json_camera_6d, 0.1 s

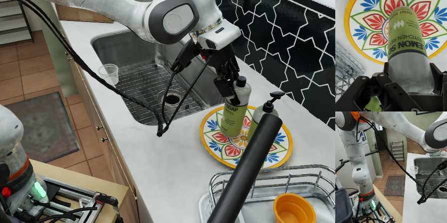R 189 -47 741, 47 76 45, 34 -63 70, 61. Camera 884, 0 -74 -67
{"arm": {"position": [0.189, -0.047, 0.741], "rotation": [-0.817, 0.176, 0.549, 0.336, -0.629, 0.701], "gripper": 0.061}}

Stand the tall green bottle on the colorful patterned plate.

{"arm": {"position": [0.192, -0.039, 0.746], "rotation": [-0.813, 0.176, 0.555, 0.343, -0.624, 0.702], "gripper": 0.021}}
